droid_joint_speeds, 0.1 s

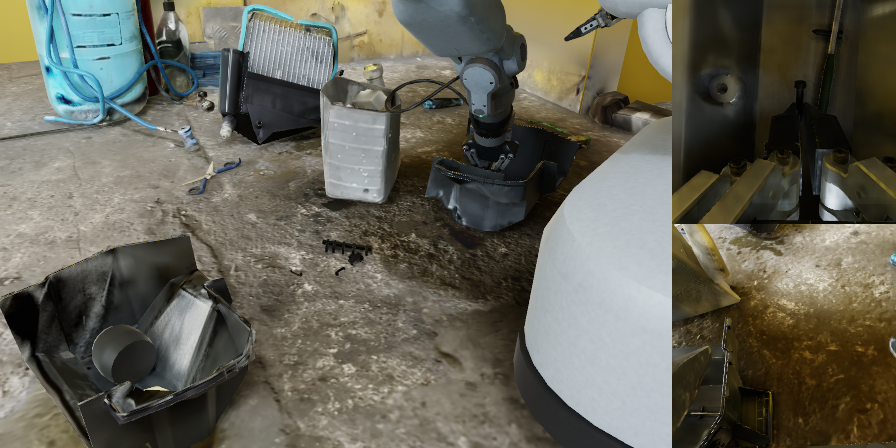R joints -129 58 68 112 39 -7 -25, 260 -460 287, 79 13 -61, 15 -99 -2, 101. L joints 12 -91 87 -69 -69 31 -13, 277 -228 49, 9 -41 -91, -98 -21 0, 5. Camera -142 735 527, 55 -68 -48, -77 -64 0

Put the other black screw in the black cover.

[0.00, 0.00, 0.00, 0.00, 0.00, 0.00, 0.00, 0.00, 0.11, 0.00, -0.07, 0.11, 0.15, 0.00, 0.09, 1.00]
